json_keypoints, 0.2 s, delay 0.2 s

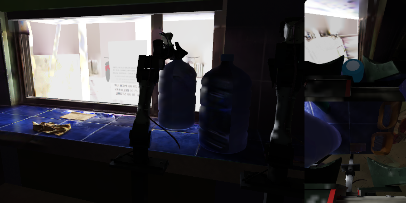R 275 -294 327, 49 -1 -87, 0 -100 1, 87. L 609 210 450, 74 -56 36, -60 -80 -1, 65. Camera -852 -73 475, 93 30 -22, 31 -95 0
{"right": {"points": [216.0, -292.8, 431.2, 274.7, -240.7, 325.9, 275.0, -347.6, 327.5]}, "left": {"points": [519.8, 277.4, 406.5, 583.6, 176.1, 449.7, 634.5, 243.9, 450.4]}}

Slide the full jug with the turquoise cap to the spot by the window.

{"right": {"points": [215.9, -292.6, 431.4, 274.8, -240.5, 326.1, 275.1, -347.5, 327.7]}, "left": {"points": [518.1, 282.6, 402.0, 576.3, 177.9, 445.2, 631.6, 242.7, 443.8]}}
